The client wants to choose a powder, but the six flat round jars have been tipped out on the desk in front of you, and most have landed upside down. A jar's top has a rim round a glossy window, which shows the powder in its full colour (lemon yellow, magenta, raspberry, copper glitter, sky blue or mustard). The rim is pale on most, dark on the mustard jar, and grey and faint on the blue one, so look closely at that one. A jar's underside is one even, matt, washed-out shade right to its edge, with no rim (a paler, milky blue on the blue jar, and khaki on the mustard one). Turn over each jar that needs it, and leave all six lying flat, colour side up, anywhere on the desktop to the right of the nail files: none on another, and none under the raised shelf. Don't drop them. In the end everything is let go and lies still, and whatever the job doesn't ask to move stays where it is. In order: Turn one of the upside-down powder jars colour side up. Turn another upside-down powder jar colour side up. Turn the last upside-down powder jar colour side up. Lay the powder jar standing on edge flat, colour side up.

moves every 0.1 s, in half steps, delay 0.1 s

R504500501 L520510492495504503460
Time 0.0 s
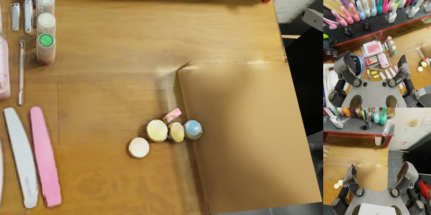C566 R607614341485559579598498520121e658624244 L460610329516558579598500480121e446620217

R506500501 L542520485492508507460
R508500500e531474497 L560526480490512510460e465468484
R508502500e540466496 L564530479488514510466e452454483
R512502501 L556530480490514510478
R508502502 L558530480490514508490
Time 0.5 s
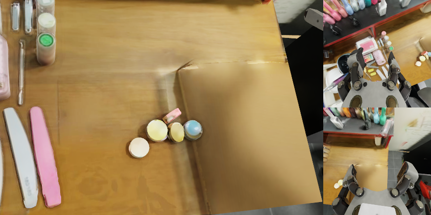C566 R608614341484559579598499520121e663620243 L472615326519565574596504472062e440615216

R508502502e525474497 L562532479488514510500e468460507
R508500502e531468497 L560528478490512510500e459450511
R512502501 L558530478489514512500
R510500502 L564530477490514510500
R508500502 L560526480490512508500e482472533
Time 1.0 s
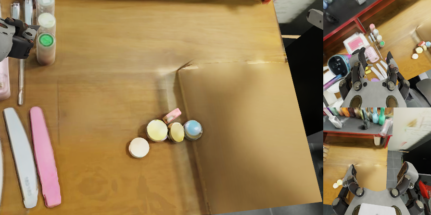C566 R609614341485559579598498520121e667616242 L486623320521574564592508461056e435608219

R508500502e521474497 L562528479490514508500e484468537
R508502502e526470495 L560530478490514510500
R512502501 L560528480490514510500
R508502500 L564528481490514508500e507494551
R508500502 L565530482490514508500e506488555
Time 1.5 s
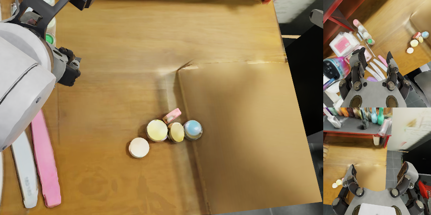C566 R610614341485559579598498520121e670612242 L501631315522581555586510450056e435606229

R508500502e513484497 L557528482490512510500
R508500502e515480495 L559528482490512508500
R510502500 L564530479490514508500e525502555
R508504500 L560532480490512508500e520492556
R508502502 L557530482490512508500
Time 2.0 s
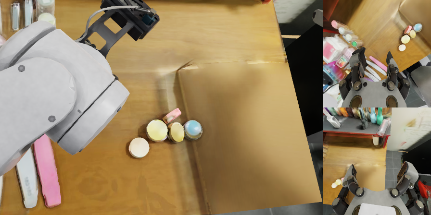C566 R612614341485559579598498520121e672610241 L517639309521587544580511440056e440606242

R508502502 L562532481490514508500
R508500502 L560532480490514508500
R508500502e509486496 L557534482490514510500e528472566
R508500502e511486494 L557536482487514512500e534468569
R510502500 L546528488492512510500
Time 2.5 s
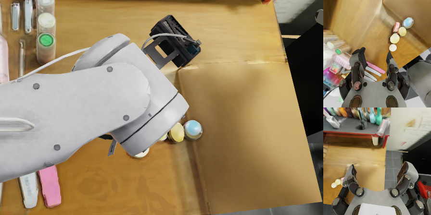C566 R613614342484559579598499521121e673609240 L530646305519592534572511432056e446605254

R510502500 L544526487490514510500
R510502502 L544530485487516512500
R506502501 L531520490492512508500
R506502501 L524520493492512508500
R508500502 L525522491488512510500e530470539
